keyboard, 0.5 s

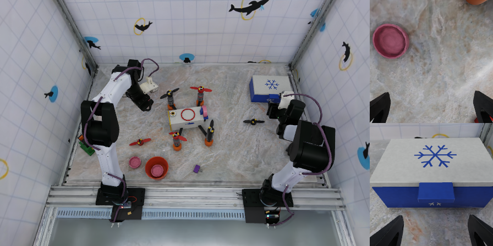R 418 857 588, 4 43 90, 100 0 -5, 61. L -216 848 585, 10 99 12, 70 2 -71, 80. Camera 950, -2 87 49, 100 2 0

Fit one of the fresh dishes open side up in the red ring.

L> a12 f13 w35 i1 q1 l2
